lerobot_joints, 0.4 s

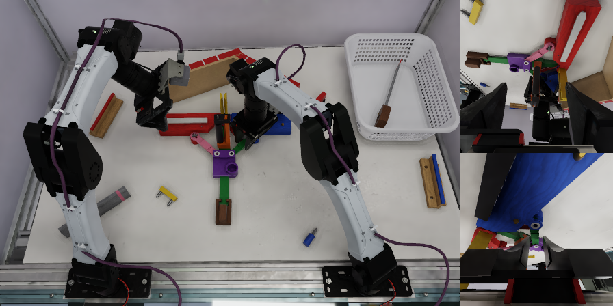R joints 32 138 123 -75 -1 79, 369 -27 34, -2 1 -100, -73 -69 1, 30. L joints -10 115 115 -84 37 75, 370 167 180, -2 -60 -80, 100 4 -6, 88. Camera -177 -14 929, 50 3 -87, 0 -100 -3
{"right_j1.pos": 32.0, "right_j2.pos": 138.5, "right_j3.pos": 123.2, "right_j4.pos": -75.5, "right_j5.pos": -1.4, "right_j6.pos": 78.8, "right_grip.pos": 34, "left_j1.pos": -9.9, "left_j2.pos": 115.0, "left_j3.pos": 114.6, "left_j4.pos": -84.2, "left_j5.pos": 36.6, "left_j6.pos": 74.6, "left_grip.pos": 99}

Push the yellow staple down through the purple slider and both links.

{"right_j1.pos": 29.7, "right_j2.pos": 138.9, "right_j3.pos": 140.2, "right_j4.pos": -89.6, "right_j5.pos": -1.5, "right_j6.pos": 76.6, "right_grip.pos": 34, "left_j1.pos": -17.1, "left_j2.pos": 102.4, "left_j3.pos": 110.2, "left_j4.pos": -86.0, "left_j5.pos": 23.2, "left_j6.pos": 50.9, "left_grip.pos": 99}
